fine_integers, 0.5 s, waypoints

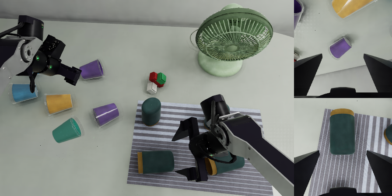R 314 -78 101, -6 53 -85, 99 14 2, 87. L 540 291 152, 43 -11 -89, 35 94 5, 87. Camera 146 -9 744, 47 5 -88, 9 -100 0
31357,-7802,10146,-17484,-20311,-5287,8715,53995,29081,15209,4939,26328,-470,8736

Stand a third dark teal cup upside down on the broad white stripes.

30608,-3401,3684,-17486,-20241,-5337,8738,53994,29081,15216,4937,26320,-480,8758
